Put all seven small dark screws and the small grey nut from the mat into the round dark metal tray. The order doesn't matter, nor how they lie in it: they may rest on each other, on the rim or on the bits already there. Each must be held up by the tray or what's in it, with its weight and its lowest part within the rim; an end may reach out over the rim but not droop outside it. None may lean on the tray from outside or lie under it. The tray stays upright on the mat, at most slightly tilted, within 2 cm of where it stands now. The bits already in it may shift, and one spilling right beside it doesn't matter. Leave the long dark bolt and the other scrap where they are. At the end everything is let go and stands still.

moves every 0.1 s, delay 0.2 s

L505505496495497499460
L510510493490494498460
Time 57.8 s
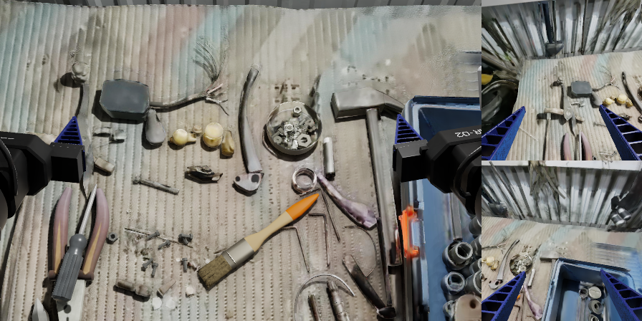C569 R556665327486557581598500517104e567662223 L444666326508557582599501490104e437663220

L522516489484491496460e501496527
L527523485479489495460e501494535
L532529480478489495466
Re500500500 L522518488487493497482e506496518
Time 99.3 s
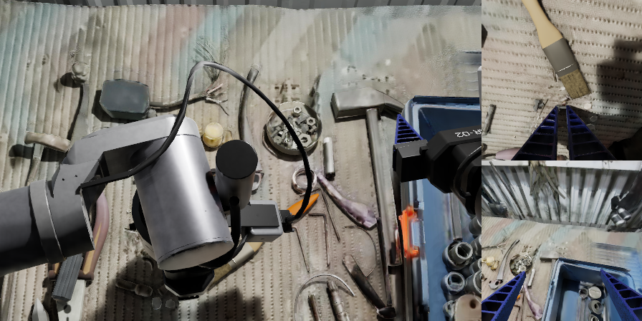C569 R556665327486557581598500517104e567662223 L484711295500600500518500402014e429629270

L500493500
L500486500501500499490
L506474509503498497490
L510467516505496496490
L524473535507494495490
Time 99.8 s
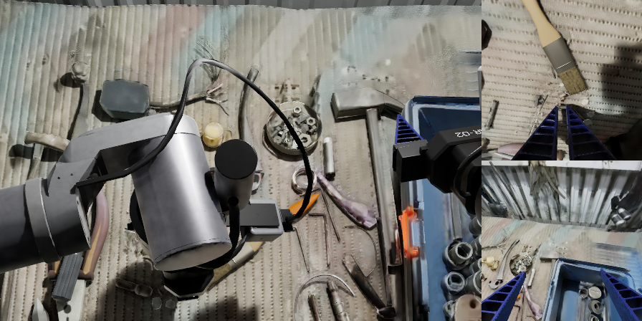C569 R556665327486557581598500517104e567662223 L484706296501600501519501402014e429627271

L533484548508494494490
L539493556509493494490
L537498557508493495490
L537499555508493494490
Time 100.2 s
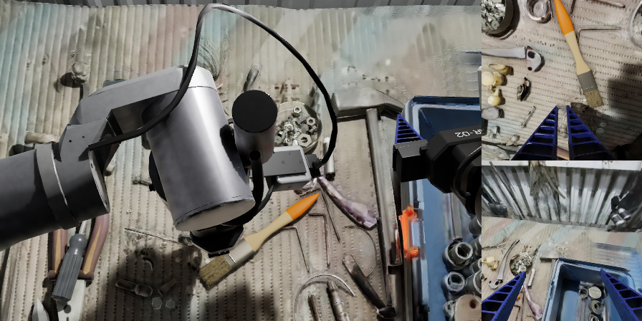C569 R556665327486557581598500517104e567662223 L497699313508599513528510404014e437624275

L535499556508493494490
L531502549508493495490
L526504542508492495490
L518510530507493495490
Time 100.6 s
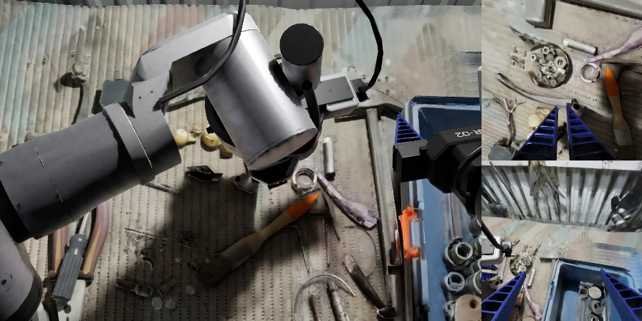C569 R556665327486557581598500517104e567662223 L512699334515596525537518409014e453623276

L512514521506494495490
L505513510504496497490
L501511503503497498490
L500505500
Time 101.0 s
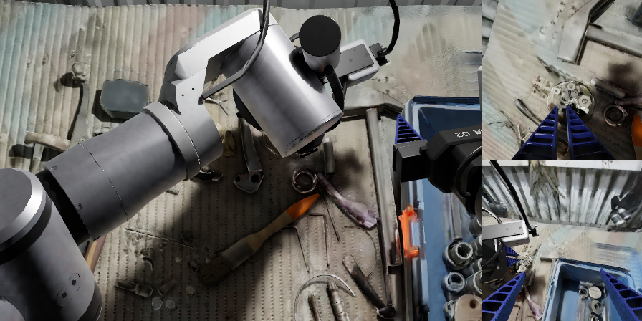C569 R556665327486557581598500517104e567662223 L518704343519592535545523414014e462623275

hold
hold
hold
hold
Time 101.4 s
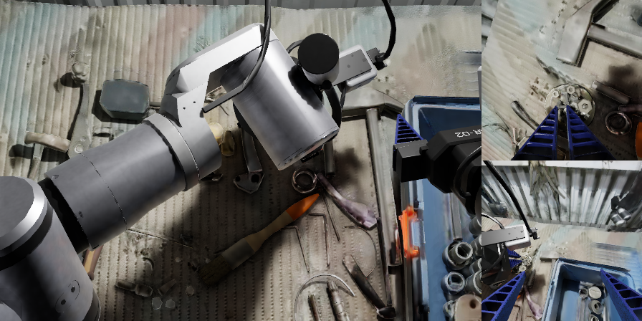C569 R556665327486557581598500517104e567662223 L519705343519591536547524415014e461625275

L500500501500500500514
L500500501500500500508
L498492498498500501506
L498484496496500502500
L489482485494500503500
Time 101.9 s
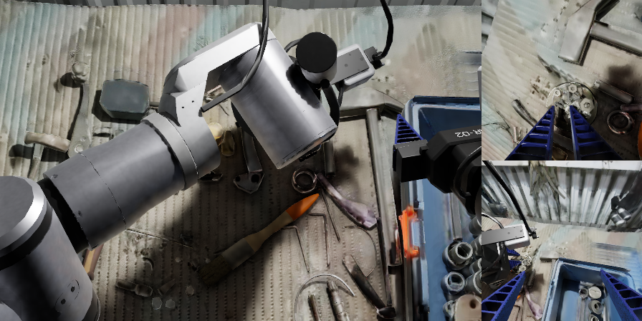C569 R556665327486557581598500517104e567662223 L518705342518592535547523415022e460624275

L479486474492500504500
L469493461491500504500
L466497454491500503500
L464500451490501504500e457503496
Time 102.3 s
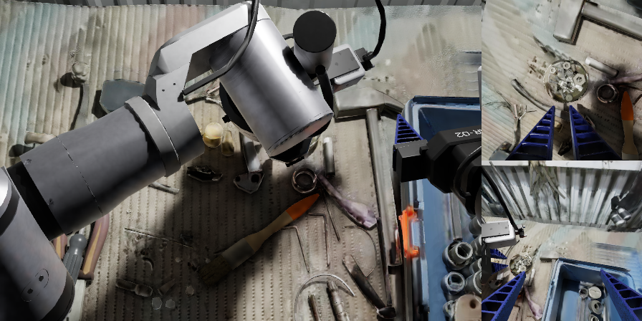C569 R556665327486557581598500517104e567662223 L509699333512596525547517413022e452622276

L465500450490501504500e462502494
L468501457491500504500
L471503461491500504500
L479505471492500504500
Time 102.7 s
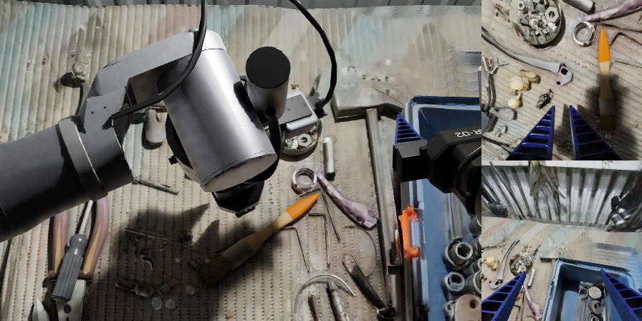C569 R556665327486557581598500517104e567662223 L493699314506599512546508412022e437624275

L483507477493500504500
L491509486495500502500
L495510494496500501500
L499506498
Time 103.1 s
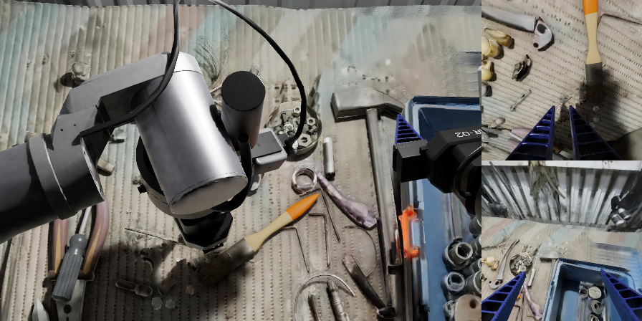C569 R556665327486557581598500517104e567662223 L486701305501600502546502411022e432625274

L501502499
L502500499
L502500499
L502500499
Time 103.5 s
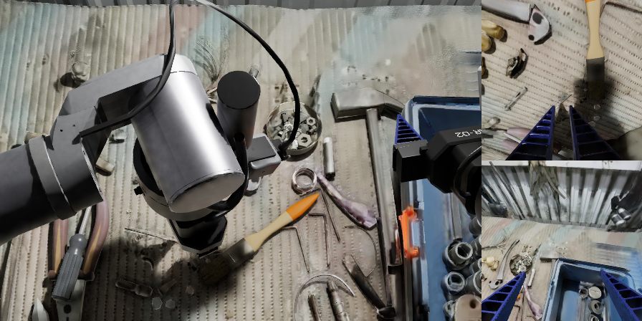C569 R556665327486557581598500517104e567662223 L485703304500600500546500411022e433626273

L502500499
L502500499
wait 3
L500507500500499500494
L501513500500499500494
L499514499
L499511500
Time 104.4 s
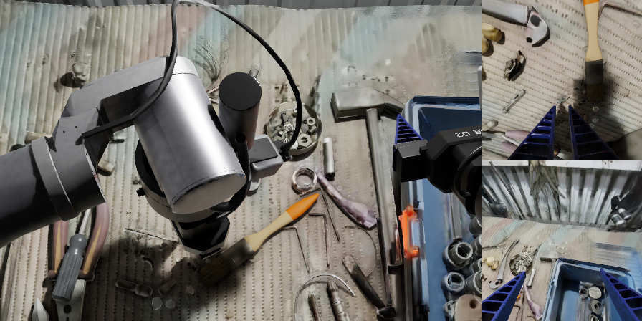C569 R556665327486557581598500517104e567662223 L486705304500600500547500412017e433626273

L499509500
L499508500
L499507500
L499507500
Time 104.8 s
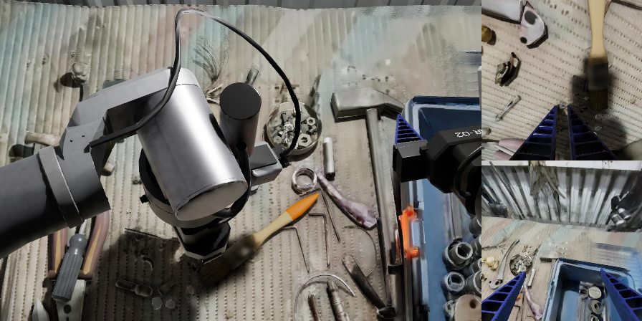C569 R556665327486557581598500517104e567662223 L486709304500600500547500412017e434628272

L499505500
L499504500
L500504501
L499503500
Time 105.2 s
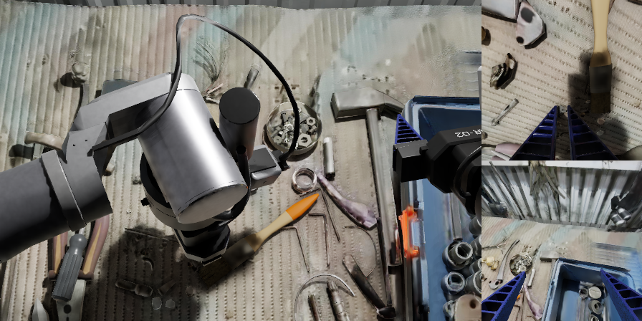C569 R556665327486557581598500517104e567662223 L486711304500600500547500412017e434629272

hold
L499501500500500500483
L499501501500500501483
L499500501500500501494
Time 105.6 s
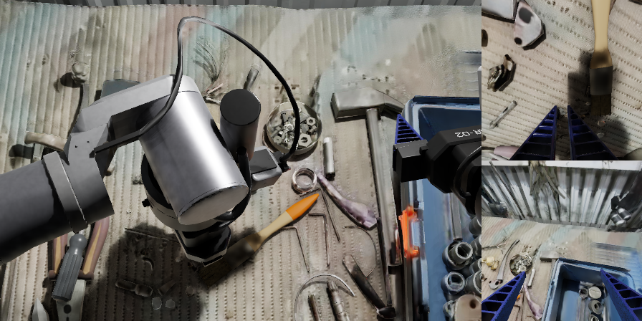C569 R556665327486557581598500517104e567662223 L486711304501600500547500412006e435629272

L499501500500500500495
L498501500500500500495
hold
hold
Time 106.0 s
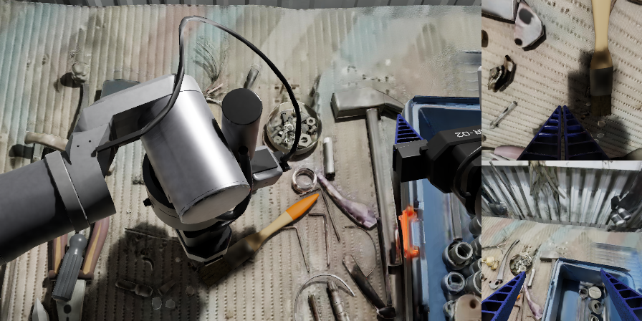C569 R556665327486557581598500517104e567662223 L486711304500600500547500412006e434629272

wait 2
L499494500501499500495
L499488500501498500495
L504477505502493497495
L508469510504488495495
L520472524505484494495
L531480535505482493495
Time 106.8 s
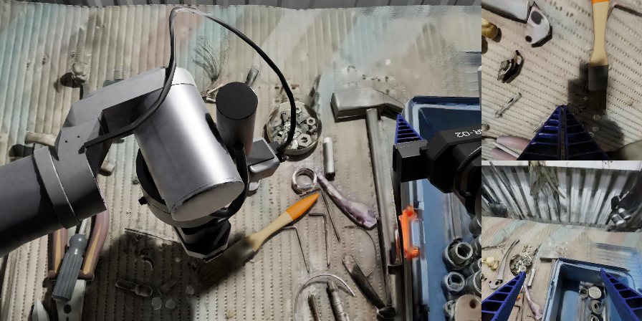C569 R556665327486557581598500517104e567662223 L487704306503600503556501417006e434627273

L537489542506481493495
L536496543506481494495
L537499542505481493495
L536499542506480493495
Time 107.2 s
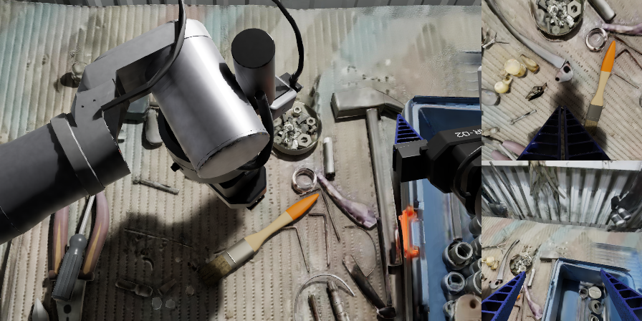C569 R556665327486557581598500517104e567662223 L501699321511599512576500435006e443625275

L530502537506480493495
L526505531505481493495
L517510522504482494495
L513513514504484495495
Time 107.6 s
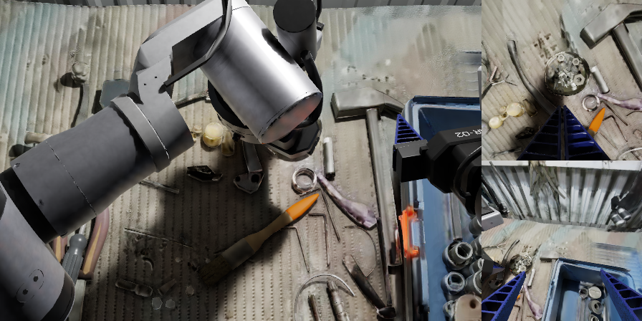C569 R556665327486557581598500517104e567662223 L514700336516596524591495458006e457624276

L506512506503489497495
L503509501502494498495
L501504500501497498495
hold
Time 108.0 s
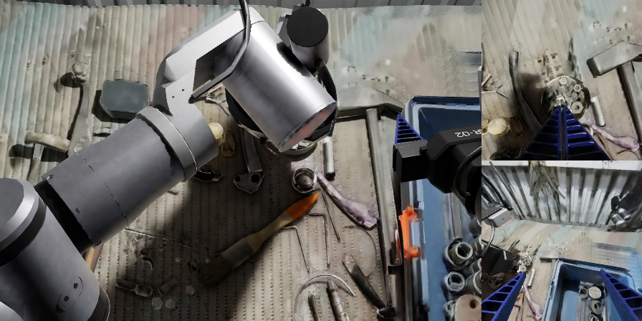C569 R556665327486557581598500517104e567662223 L517705339517594531596492474006e461625274

hold
L501499500
hold
Le500495502
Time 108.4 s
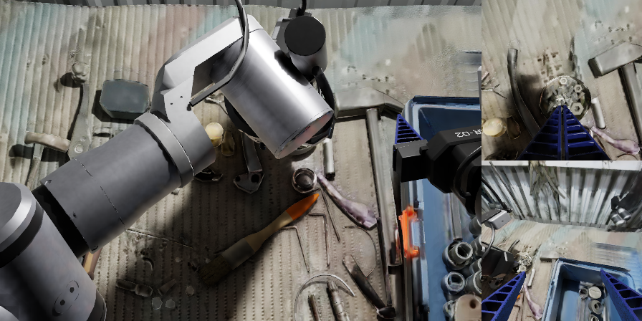C569 R556665327486557581598500517104e567662223 L517705339517593531596491475006e461626274

Le500495502
L500498502
hold
hold
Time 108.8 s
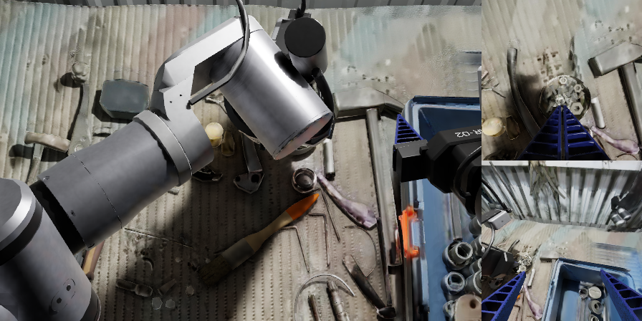C569 R556665327486557581598500517104e567662223 L517705339517593531596490475006e460625274

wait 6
L500500499500500500514
L500500500500500500511
L498492498498496501507
L495485496496491501500
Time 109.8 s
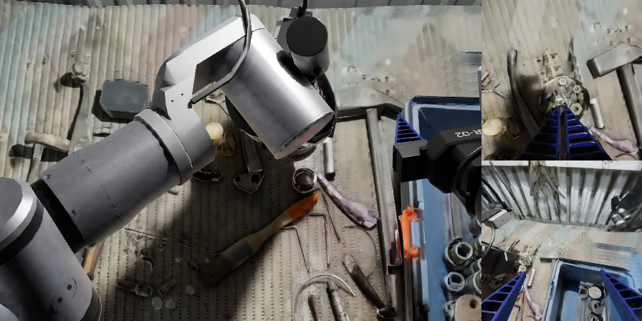C569 R556665327486557581598500517104e567662223 L518705339517593532596490475016e460625275

L488483485494485500500
L477487475492480500500
L466494464491479500500
L463497458491479500500e455509496
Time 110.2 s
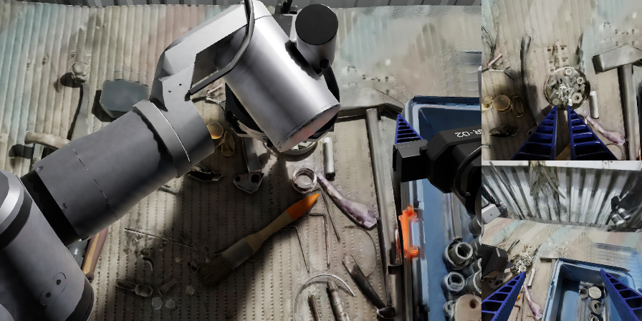C569 R556665327486557581598500517104e567662223 L512700333510596526600490497016e455624275

L460499454491479500500e455510492
L461499454491480500500
L465501458491479500500
L469502465491479500500
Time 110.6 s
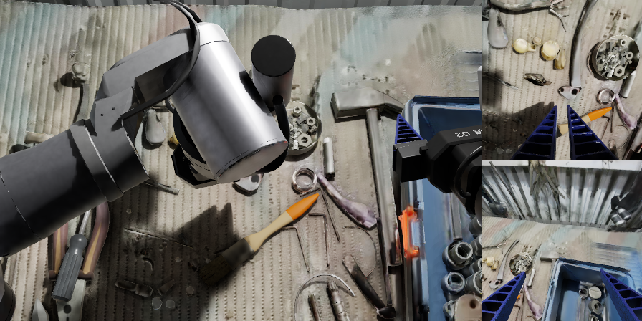C569 R556665327486557581598500517104e567662223 L495699316503599515595492530016e440628273

L477505472492481500500
L480508479493483500500
L489509487494488500500e489496499
L493509495496491500500e493491503
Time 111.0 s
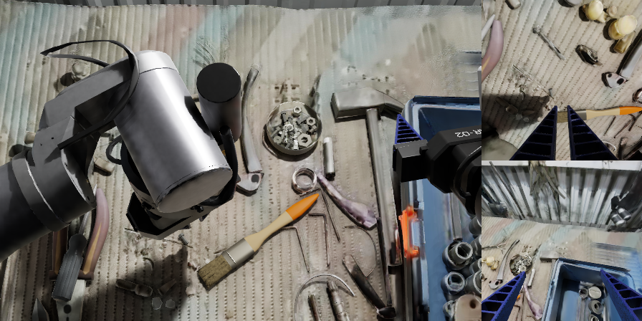C569 R556665327486557581598500517104e567662223 L485701304500600504583498556016e431631269

L496505501499496501500
L497502500
hold
hold
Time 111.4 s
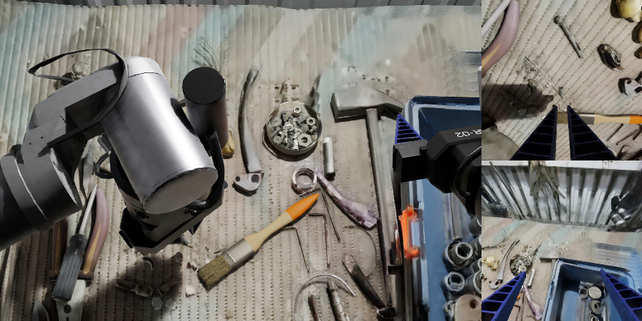C569 R556665327486557581598500517104e567662223 L484703302500600500578500562016e429631269

hold
L499507501
L498512501
L499513500500501500500
L500511499
L500509499
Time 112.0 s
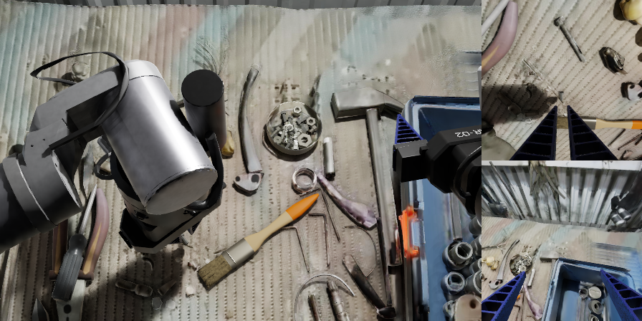C569 R556665327486557581598500517104e567662223 L483706303500600500578500562016e429631269

L500508499e499497501
L500507500e499496502
L498506501
L499504501
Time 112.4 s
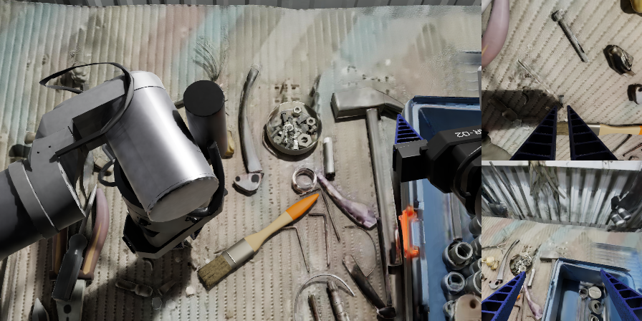C569 R556665327486557581598500517104e567662223 L484710302500600500579500562016e429632269

L499504501
L500504500
L500503499
hold
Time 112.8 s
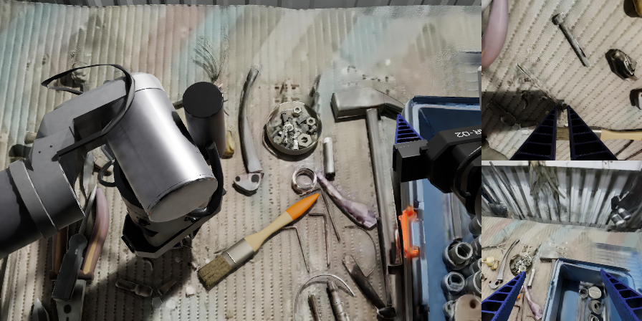C569 R556665327486557581598500517104e567662223 L483711303500600500578500562016e429631269

L501501500500500500484
L501501500500500500484
L500501500500501500495
hold
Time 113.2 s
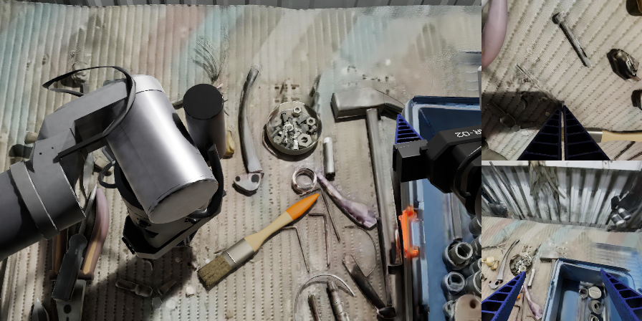C569 R556665327486557581598500517104e567662223 L483711303500600500578500562004e429632269

hold
hold
L500493500
L500487500501500499496
L505475506503500498496
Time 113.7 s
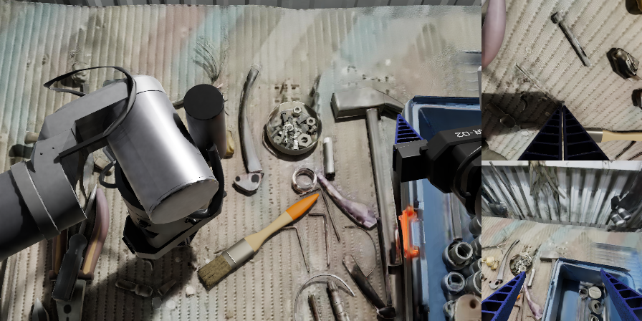C569 R556665327486557581598500517104e567662223 L483711302500600500579500561004e429631269

L510468511505500497496
L526473526507500496496
L536482538508501496496
L544491543508501496496
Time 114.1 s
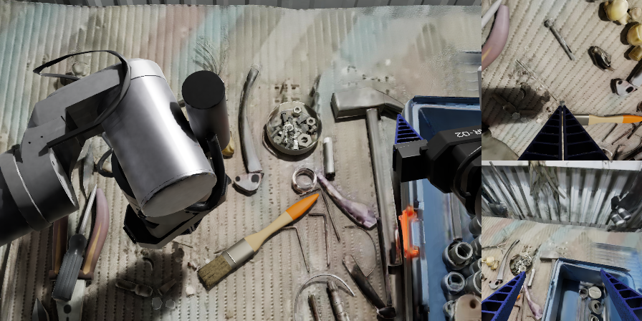C569 R556665327486557581598500517104e567662223 L488701307503600506579494561004e431628271

L542496545508500496496
L542499544508500496496
L539500543508500496496
L535503537508500496496
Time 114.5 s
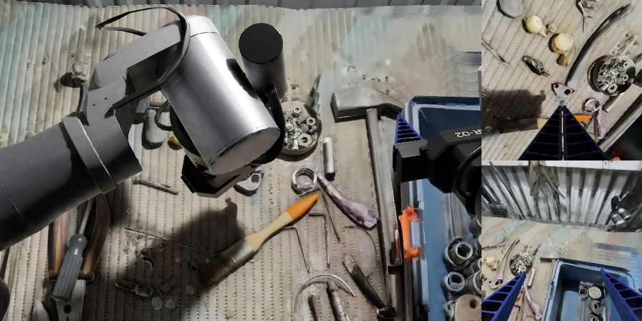C569 R556665327486557581598500517104e567662223 L507699325510598518579481558004e446625275

L529505532508499496496
L520510523506500497496
L514514516505500497496
L505513508504499498496
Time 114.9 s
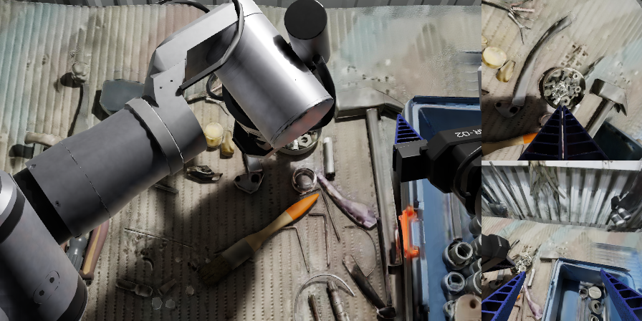C569 R556665327486557581598500517104e567662223 L520701338517594528578470555004e459624275

L501510501503500499496
L500505499
hold
hold
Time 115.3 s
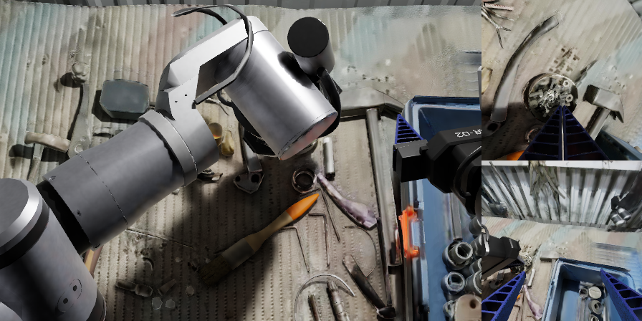C569 R556665327486557581598500517104e567662223 L521705340518593533578466553004e461625274

hold
L500499501500500500518
L500499500500500500518
L500493500500500500514
